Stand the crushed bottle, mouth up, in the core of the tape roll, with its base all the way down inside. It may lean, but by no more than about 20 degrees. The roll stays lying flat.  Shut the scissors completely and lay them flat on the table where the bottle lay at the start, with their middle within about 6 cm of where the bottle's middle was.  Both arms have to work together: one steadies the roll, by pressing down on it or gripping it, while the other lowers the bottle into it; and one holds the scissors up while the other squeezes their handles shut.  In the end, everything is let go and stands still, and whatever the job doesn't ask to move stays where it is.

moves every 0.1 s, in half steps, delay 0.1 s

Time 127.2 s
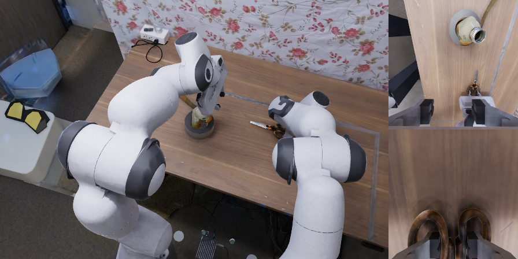C560 R596805425480598507468500405028e575682336 L520731414540591487531499595046e457642316

R498504500
R498504500
R498504500
R498504500
R498504500
R498502500
R498498500
R498498500500500500514
R498498500498500500506
hold
R500498500500500500495
hold
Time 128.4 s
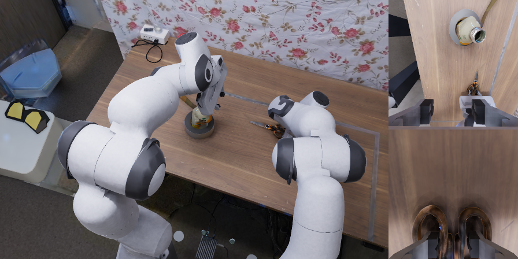C560 R596806426480598507468500405031e575682336 L520731414540591487531499595046e457642316

hold
hold
hold
R506480498
R510462495
R516422493
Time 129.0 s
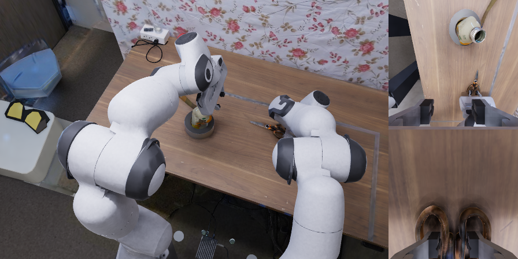C560 R597804426480598507468500405030e575681335 L520731414540591487531499595046e457642316

R519398491
R521384489
R521388487
R511438491
R502484496
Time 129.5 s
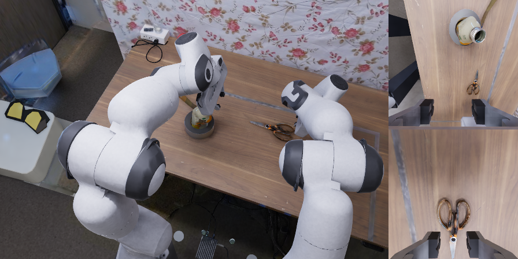C560 R602778424480598507468501405030e575668326 L520731414540591487531499595046e457642316

R498516500
R500510502
R500496504
hold
hold
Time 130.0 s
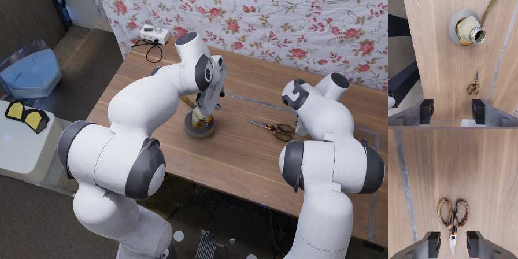C560 R602777424480598507468500405030e574667325 L520731414540591487531499595046e457642316

hold
hold
hold
hold
hold
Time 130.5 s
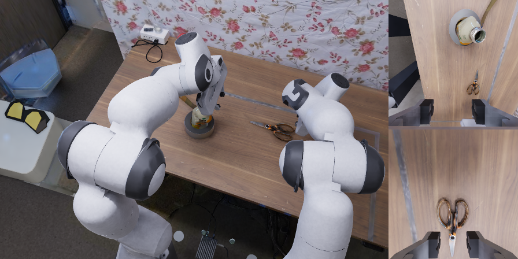C560 R602778424480598507468500405030e574667325 L520731414540591487531499595046e457642316

hold
hold
hold
hold
hold
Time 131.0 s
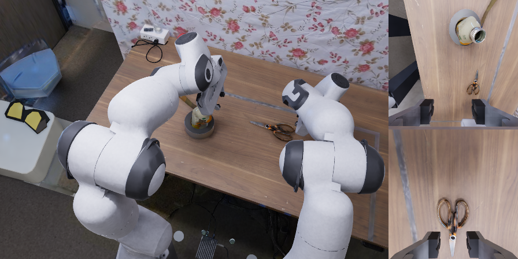C560 R602778424480598507468500405030e574667325 L520731414540591487531499595046e457642316

hold
hold
hold
hold
hold
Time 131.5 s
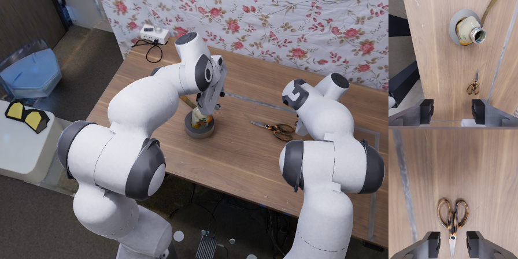C560 R602778424480598507468500405030e574667325 L520731414540591487531499595046e457642316

done
